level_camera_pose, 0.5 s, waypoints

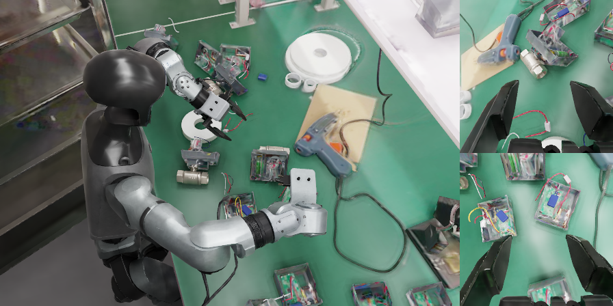R 127 840 448, -7 81 58, 99 12 -5, 59. L 9 845 676, 72 65 -26, -61 41 -67, 56. Camera 972, 0 82 58, 100 0 0
R532710362493581558599512495059 L502711419572565474439541433056

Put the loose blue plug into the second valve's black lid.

R532710362493581558599512495060 L502710422574564478441545433060
